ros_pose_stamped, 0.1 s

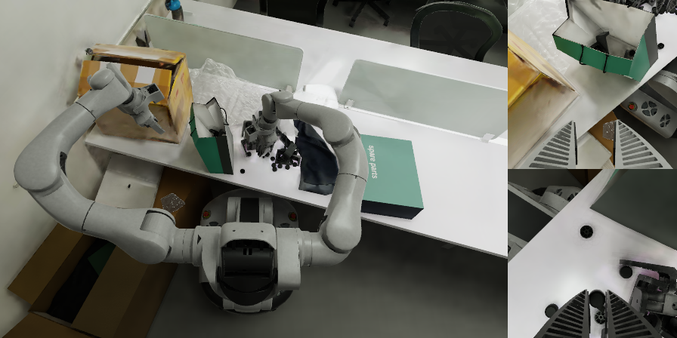R 546 -39 74, -6 12 -99, 87 49 1, 20. L 502 357 318, 24 -13 -96, -80 -59 -12, 47. Camera -199 -8 1294, 47 0 -88, 2 -100 2
right_pose: {position: {x: 0.5457, y: -0.0388, z: 0.0742}, orientation: {x: -0.506, y: -0.860, z: -0.038, w: 0.056}}
right_gripper: {position: 0.0202}
left_pose: {position: {x: 0.5018, y: 0.3573, z: 0.3182}, orientation: {x: 0.880, y: -0.455, z: 0.136, w: 0.003}}
left_gripper: {position: 0.0469}

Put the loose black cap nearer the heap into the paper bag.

right_pose: {position: {x: 0.5519, y: -0.0219, z: 0.1318}, orientation: {x: -0.545, y: -0.834, z: -0.060, w: 0.052}}
right_gripper: {position: 0.0000}
left_pose: {position: {x: 0.5018, y: 0.3572, z: 0.3181}, orientation: {x: 0.880, y: -0.455, z: 0.136, w: 0.003}}
left_gripper: {position: 0.0485}
